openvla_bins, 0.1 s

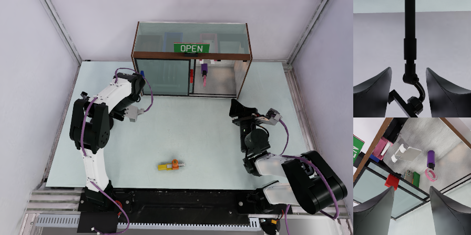R 237 -55 901, 5 -93 36, 64 31 71, 46. L -325 -40 979, -69 32 65, -7 86 -50, 45. Camera 955, -2 -51 -86

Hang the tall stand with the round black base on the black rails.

128 128 128 128 128 128 137 126 130 131 127 128 129 136
